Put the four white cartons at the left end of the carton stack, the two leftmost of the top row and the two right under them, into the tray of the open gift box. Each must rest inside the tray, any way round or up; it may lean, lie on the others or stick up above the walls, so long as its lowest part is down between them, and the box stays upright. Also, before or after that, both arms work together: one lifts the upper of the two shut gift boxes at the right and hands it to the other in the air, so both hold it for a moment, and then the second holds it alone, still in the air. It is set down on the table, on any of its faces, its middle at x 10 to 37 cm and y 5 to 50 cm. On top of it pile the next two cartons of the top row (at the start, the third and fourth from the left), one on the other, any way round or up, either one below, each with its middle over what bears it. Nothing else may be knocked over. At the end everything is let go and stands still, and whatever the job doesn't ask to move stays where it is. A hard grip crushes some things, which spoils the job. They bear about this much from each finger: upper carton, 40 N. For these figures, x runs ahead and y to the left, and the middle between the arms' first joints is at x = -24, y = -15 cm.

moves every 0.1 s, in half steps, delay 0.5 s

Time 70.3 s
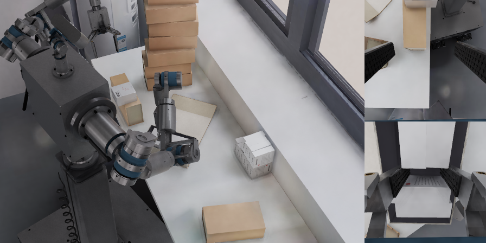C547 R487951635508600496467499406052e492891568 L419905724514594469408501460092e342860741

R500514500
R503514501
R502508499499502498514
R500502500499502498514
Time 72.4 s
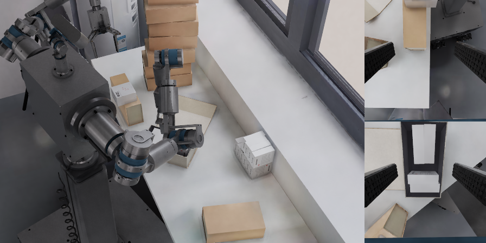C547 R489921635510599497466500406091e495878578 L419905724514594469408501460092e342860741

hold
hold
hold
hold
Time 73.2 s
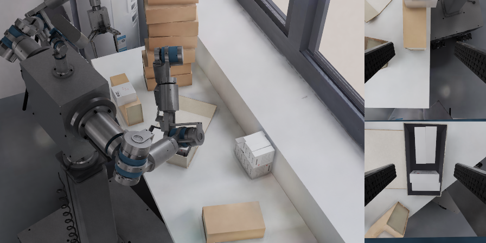C547 R489921635509600496466500406091e496877579 L419905724514594469408501460092e342860741

hold
hold
hold
hold
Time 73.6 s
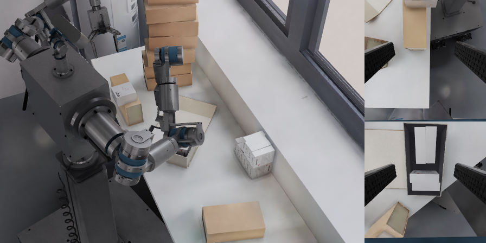C547 R489921635509600496466500406091e496877579 L419905724514594469408501460092e342860741

done
